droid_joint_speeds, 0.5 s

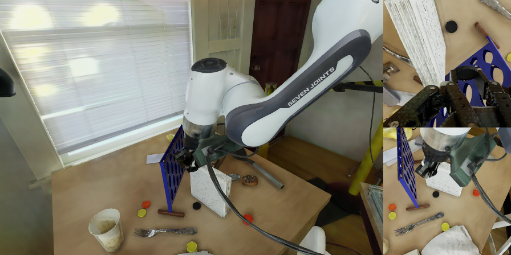R joints 9 20 3 -112 -22 142 60, 660 107 208, 25 -15 -96, 52 85 0, 30. Camera 429 522 601, 42 -78 -47, -89 -45 -7

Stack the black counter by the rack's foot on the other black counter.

[0.40, 0.27, -0.29, 0.11, -0.36, -0.09, 1.09, 1.00]
